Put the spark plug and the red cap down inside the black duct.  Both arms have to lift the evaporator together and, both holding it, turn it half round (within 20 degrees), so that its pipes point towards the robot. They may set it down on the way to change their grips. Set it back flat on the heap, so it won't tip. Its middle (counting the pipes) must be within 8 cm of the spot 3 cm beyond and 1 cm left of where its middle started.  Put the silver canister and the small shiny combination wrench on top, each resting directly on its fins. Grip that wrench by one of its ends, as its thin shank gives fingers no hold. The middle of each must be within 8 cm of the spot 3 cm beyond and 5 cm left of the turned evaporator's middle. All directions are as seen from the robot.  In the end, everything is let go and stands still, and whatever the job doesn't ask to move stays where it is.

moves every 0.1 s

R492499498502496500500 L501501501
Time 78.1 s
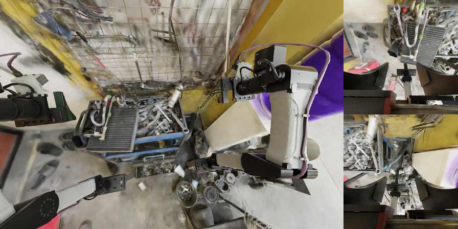C565 R574605324492588548598499519087 L400605293490587548599502516087

R484499497505493501500 L502502502
R471498493509487501494 L503503503
R459493490514482502494 L503504505
R468488493513485502495 L503502505
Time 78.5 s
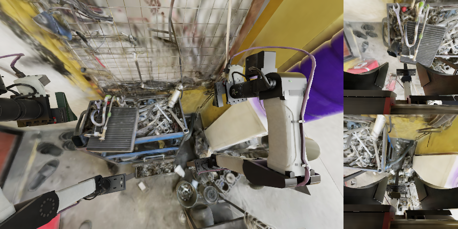C565 R566607321486586550595498530082 L401606293491588547599501516087

R467486495515485503495 L504502506502501500500
R464489497515483503495 L504502507
R468494496512485502500 L504502506
R466490495514484502495 L505501507
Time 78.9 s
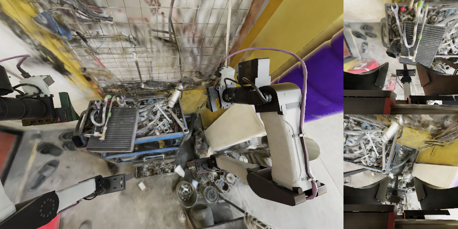C565 R557606319477580555590496543076 L402608294492588547599501515087

R463488496516482503500 L505501507
R469489497513485502500 L504500506
R467488497514485502500 L505501507502500500500
R464487497516483503500 L505502508
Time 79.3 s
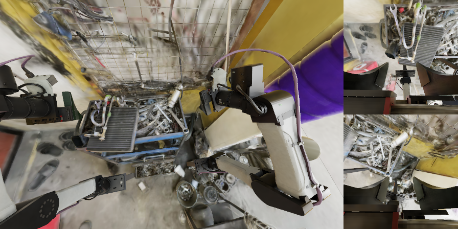C565 R546606317465574558582494557073 L403609296493588548599501514087

R470490497514486502500 L505502507
R469487497515485503492 L505504508502500500495
R466485498517484503492 L506504509503501500495
R471487498515487502494 L505503508
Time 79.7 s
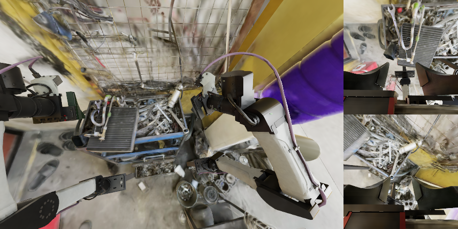C565 R535606314453568557571490570066 L405611297494588547599500513083

R469487498516486502495 L506502509503501500500
R466485498518485503495 L507502510504500500500
R473486499516487503500 L506502508
R470485498517486504495 L507502508
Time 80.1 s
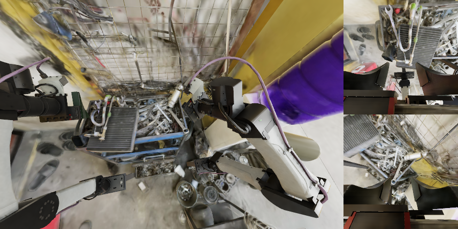C565 R525606312444562555559483579061 L407613299495588548599499512083

R466484498518484505500 L507501510503500501500
R457486494520480505493 L509503511503501500500
R454486494521478505500 L509505511503501500500
R454485494521478506493 L508506512503500500495
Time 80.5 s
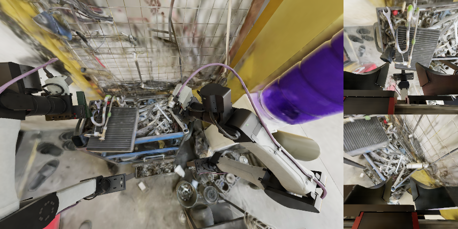C565 R513607309433555551543473586053 L409615301496587548599499510082

R454484494522477507500 L509506513503500500495
R453486493521476508494 L509505514503501500495
R451489491521475507500 L508506514503501500500
R450491490520474507500 L508507514
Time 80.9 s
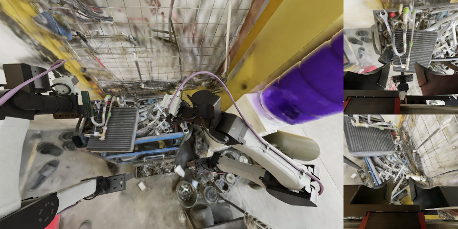C565 R502608307422545543525460588047 L412617304497587550600498508076

R449493490520474507500 L509508514
R451495489520474507500 L509509514502500500500
R452495488520473508500 L508509514
R453495487520472508500 L507509514502500499500
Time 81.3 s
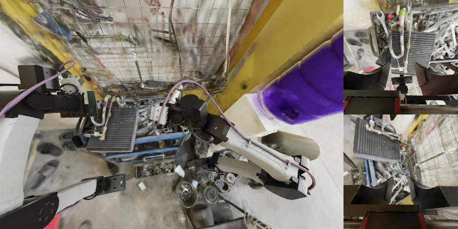C565 R489612304413539529506449586047 L415620307498587550600498507076

R453495486521472508500 L507509514
R454497484521472508500 L507509514503501500495
R455499483520472508500 L508510512502501500495
R457501483520472508500 L507509512
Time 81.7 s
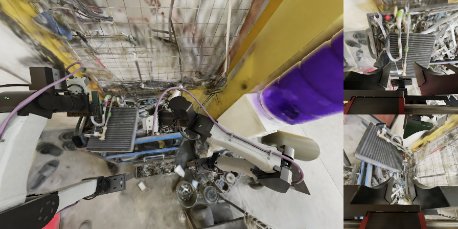C565 R477617302407534513488437576047 L417623309499586550600497506072

R458502483520472508500 L505508511
R459505481520471508500 L504508510
R460506480520471508500 L503509509502500500500
R460505480520471509500 L503509509
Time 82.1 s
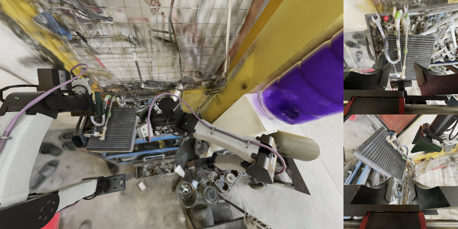C565 R466625299405532494471427562047 L418626311500586551600497505072

R460502480520471509500 L503509509
R459498481520471510500 L504508509
R459493482520471511500 L504508508
R460494481520470511500 L503509508
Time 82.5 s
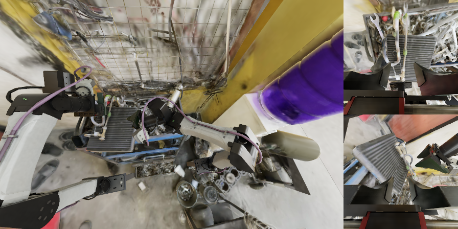C565 R455631297408532476460419543047 L419629312500586551600497505072

R461498480520470510500 L503509507
R462504478519470509500 L502509507
R464510476517471506500 L502509507
R468513474513475504500 L502507506
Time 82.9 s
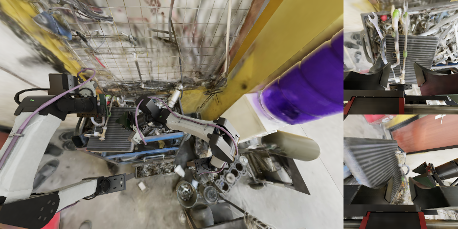C565 R443634294414532460459410517047 L419632312500586551600497505072

R473512474510479503500 L502505506
R479510475507483502500 L502503505
R484507478505487502500 L501502505
R487505481503490501500 L501501504
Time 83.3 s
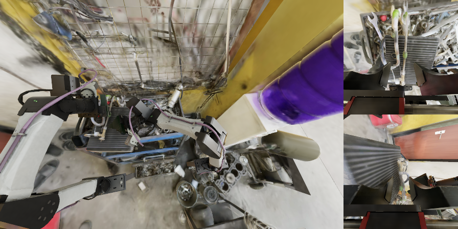C565 R436638290419534452459409504047 L419634313500586551600497505072

R488504483501493500500 L501501504
R488502484500494500500 L501501504
R489502485499495500500 L501502503
R490503486499495500500 L501502503
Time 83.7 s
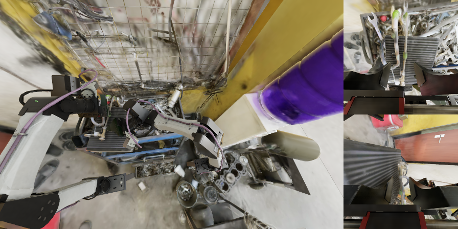C565 R434639287421535450459409502047 L419634313500586551600497505072

R489503488500496500500 L501502503
R488502489500496500500 L501501503
R490501490500497500500 L501500503
R493500492 L501500503
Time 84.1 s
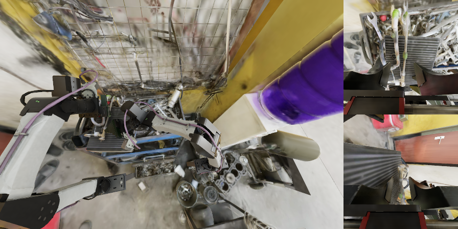C565 R432640286421535449459409501047 L419635313500586551600497505072

R495500493 L501499503
R495500494 L501499503
R495500494 L501499503
R495500494 L501499503
R495500495 L501500503
R495500495 L501500503
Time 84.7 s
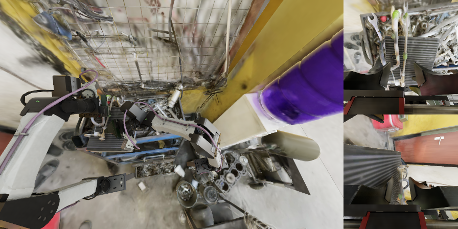C565 R431640285422535448459409501047 L419634314500586552600497505072

R496501495 L501500502
R498501496
R498502496
R498502496
R492505496 L500507503
R487508495 L499514505500501499500
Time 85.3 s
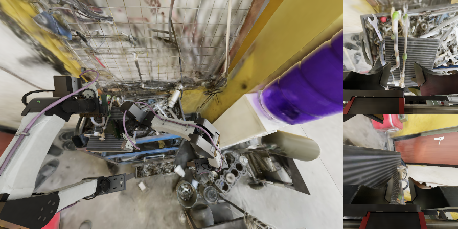C565 R430640285422534448459409501047 L419635314500585552600497505072

R482511493 L498519506
R480512492 L498521507
R485507494 L498513507
R486503494500501501500 L499511507
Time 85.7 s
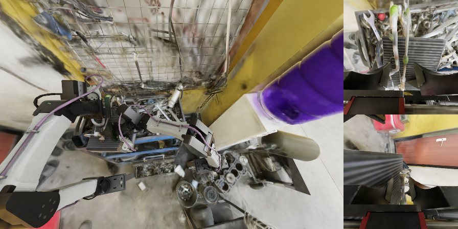C565 R426645282423536447458409500047 L419641315500586551600497505072

R486500495 L499510507
R485499495 L499512505
R487500496 L499509504
R488499496 L499507504
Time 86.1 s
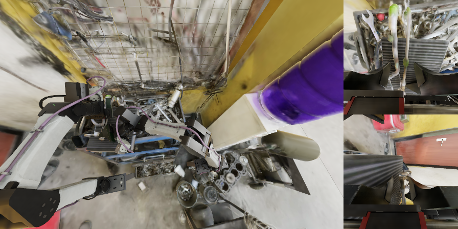C565 R424645281423535447458409500046 L419645316500586551600497505072

R489500497 L499507504
R487501496 L499509503
R487502495 L499510503
R488502494 L499509503
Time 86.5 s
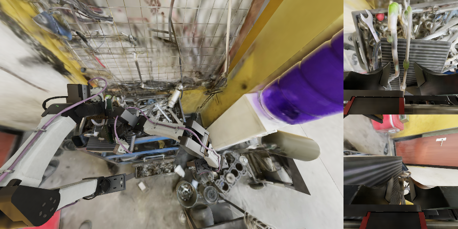C565 R422645281422535447459409500046 L419647316500586552600497505072

R490502495 L499506503
R491502496 L499503502
R492502497 L499501502
R494502498
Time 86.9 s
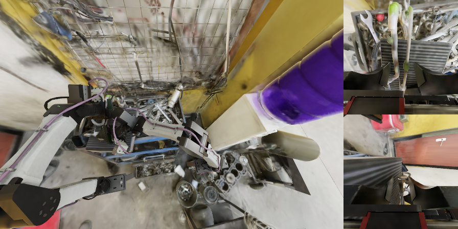C565 R421645280422535448459409500046 L419648317500585552600497505072

R494502498499501500460 L499502500500501500460
R494502498499501500460 L499502500500501500460
R495502498499501500470 L499502500500501500460
R497505498499501498476 L499501500500501500460
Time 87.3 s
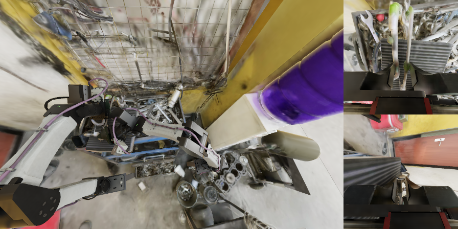C565 R421645280422534448460408500025 L419648317499585552600498505045

R497505498499501498476 L499501500500501500460
R497505498499500498476 L499501500500501500460
R497505498
R497505498
R497505498
R497505498
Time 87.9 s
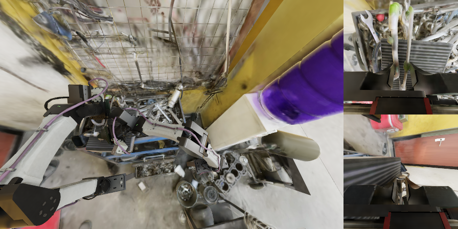C565 R421645280422534448460408500025 L419648317499585552600498505045

R497505498
R497505498
R497505498
R497505498
R497491499500500502490 L500493503502501500490
R498476499502499505490 L501484506504500500490
R498455499503499509490 L503469510508500499490
R498435499504498513490 L504455513511500499490
R500425499505498514490 L506445514511500498490
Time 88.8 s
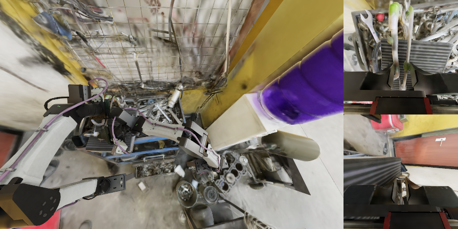C565 R421644280422535448459409500025 L419648316499586552600498505045

R500426499505498514490 L505446514512500499490
R502418500505498516490 L506440515513500498490
R503422499505498515490 L506445515514500498490
R503425499505498516490 L506448515514500498490
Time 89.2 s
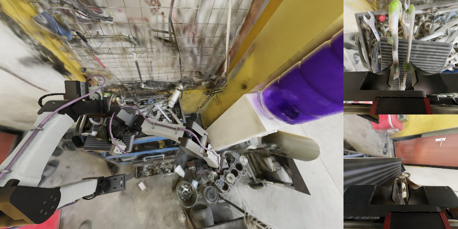C565 R420642280422535448459409500024 L419643316499586551600498505044

R503427499505498516490 L506453515514500498490
R503429499505498516490 L506455515514500498490
R503428499505498516490 L506455515514500498490
R503428499505498516490 L505455515514500498490
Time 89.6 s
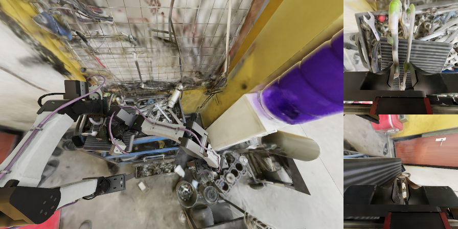C565 R420641280422536448458409500024 L419643316499586551600498505044

R503428499505498516490 L505455515514500498490
R503429499505498516490 L505457515514500498490
R505424499505498516490 L507453515514500498490
R505425499505498515490 L507454515514500498490
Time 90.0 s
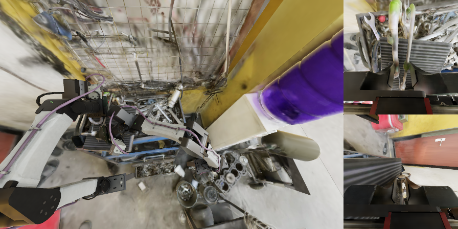C565 R420640280422535448459409499024 L419642316499586551600498505044

R505425499505498515490 L507455515514500498490
R504428499504498515490 L506458515513500498490
R506424499504498516490 L507454515513500498490
R506424499504498516490 L507454515513500498490
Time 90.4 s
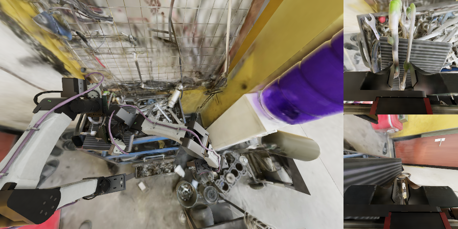C565 R420639280422536448459409499024 L420640316499586551600498504044

R505426499504498515490 L507457515513499498490
R507428499504500515490 L511461515513502498490
R509429499504503515490 L516462516513504498490
R508429500504503515490 L515462516513503498490
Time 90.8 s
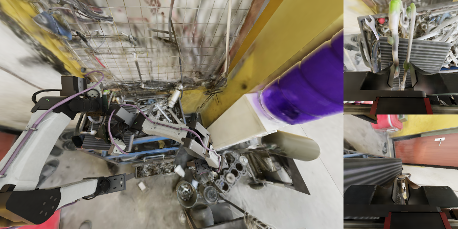C565 R421638280422536449458409500024 L421638317500586551600498502044

R507429501504502515490 L513462515513503498490
R506430502504506516490 L518465515512506498490
R508430503503510517490 L526466515512510497490
R510429506503517517490 L536466516511517497490
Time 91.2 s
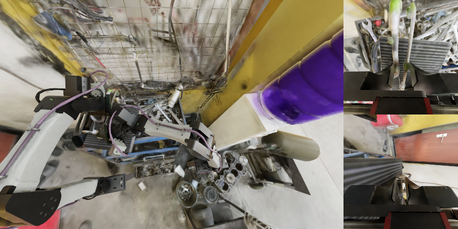C565 R423637280419537454457410502024 L426637317503585552600498496044

R506429506503514518490 L529466516511514497490
R504428508504517519490 L531467516511516497490
R504428509504519520490 L533468514511518497490
R503428507504515519490 L529469513511515497490
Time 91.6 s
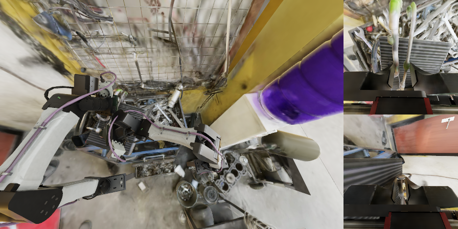C565 R426638282414539468457410509024 L434637317511586550598498481044

R502427506504510519490 L521468513511510496490
R499425504504505520490 L512467514511505496490
R499425503505503521490 L510467514511503496490
R500425503505503521490 L509468514511502496490
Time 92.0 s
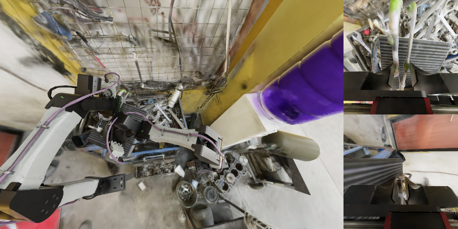C565 R426638282412539472456411511024 L436637318514586550597499476044

R500426502505502521490 L509468513511502495490
R500426502505502521490 L509468513511501495490
R501426502505502520490 L509468513511501495490
R501426502505501520490 L509468513511501495490
R501426502505501520490 L508468513511501495490
R501425502505501520490 L509468513511501495490
R501426502505501520490 L509468513511501495490
R501426502505501520490 L509468513511501495490
R500500500500500500490 L500500500500500500490
hold
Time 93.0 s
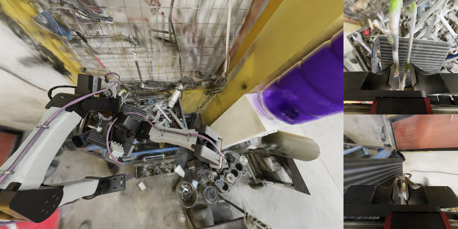C565 R426638282412539472457411511024 L436637318514586550597499475044

R500497500
R500494500 L500497500
R500490501 L500494501
R500489501 L500493501
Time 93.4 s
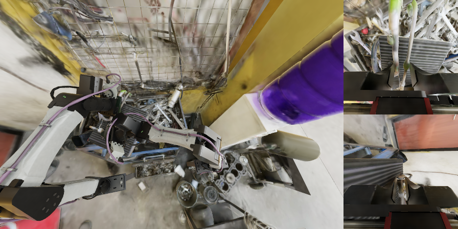C565 R426640282413541472455412511024 L436638317514587548597498475044

R499488501501500503490 L500493501
R499488501501500503490 L500493501
R499487501501500504490 L500493501
R499486501501500504490 L500493501
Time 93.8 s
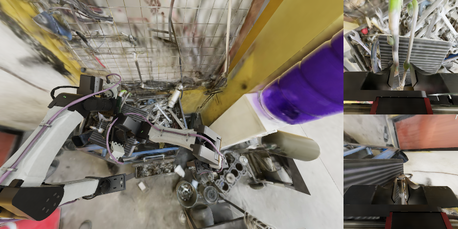C565 R426641282414542472453413512022 L436638317514587548597498475044

R498485501501500505490 L500493501
R497482501502499506480 L500493502
R497481501502499506481 L500493502
R497481501502500506481 L500493502
R497481501502500506490 L500493502
R497481501502500506490 L500493502
R497481501502500506490 L499493502
R497481501502499506490 L499493502
R497481501502500506490 L500493502
R497477501502500506490 L500492501
R498471501502500506490 L500491501
R498467501502500506490 L500490502
R499464501502499506490 L500490501
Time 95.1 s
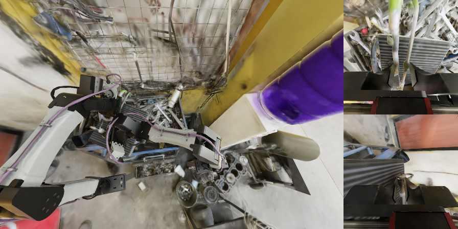C565 R427642282414543472452413512020 L436639317514587548597498475044

R499461501502500506490 L500489502
R499458501502500506490 L499488502
R499455501502500507490 L499488502
R499453501502500508490 L499487502
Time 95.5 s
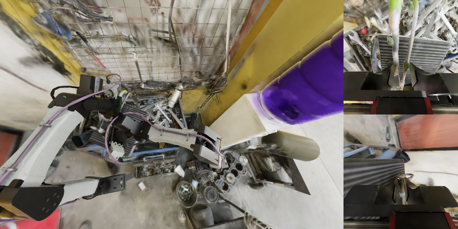C565 R427642282415545472451414513020 L437638317515587547597497475044

R499452501502500508490 L499487502
R498452501502500509490 L499487502
R498453502502500509490 L498488503503500501490
R498453502502500509490 L498488503503500501490
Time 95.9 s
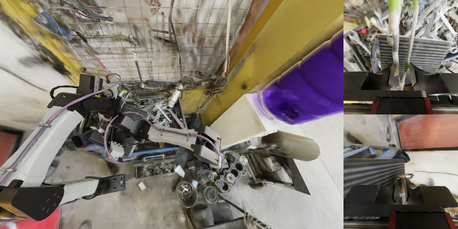C565 R427641282415545472450415513020 L437638317515587547597497475044

R498453502502500509490 L498488503503500501490
R498454502503500510490 L498489503503500501490
R498454502503500510490 L498489503503500501490
R498454502503500510490 L498489503503500501490
R498454502503500510490 L499489503503500501490
R499452502503500511490 L499488503503500501490
R499449503503500512490 L499487504503500500490
R500443503503501513490 L499486505504500500490
R500438503503501515490 L500484506504500500490
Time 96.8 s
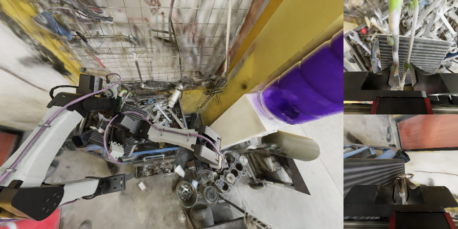C565 R427641282416546472450415513020 L437638317515587547597497475044

R501436504503503516490 L504483506505502500490
R502433506503505517490 L507483507505503499490
R504436507503509516490 L512485507505507499490
R505438508503513516490 L517487506504510499490
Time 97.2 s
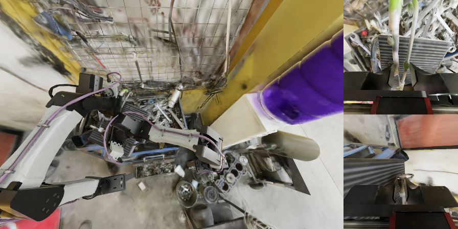C565 R428639282414545475451414514020 L439636317517586548596497471044

R506440511503517516490 L523489506504515499490
R506442513503521516490 L527490506503518500490
R506444516503523515490 L530492506503521499490
R506446518503524515490 L532494506502522499490
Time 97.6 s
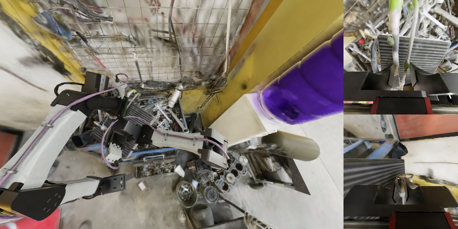C565 R430638285411545491454413520020 L446634317524586546590498456044

R506448519503525515490 L532496504502523499490
R507448519504525515490 L532497503501523499490
R507448518504525515490 L532497501501524499490
R508448519504525515490 L532497500501524499490
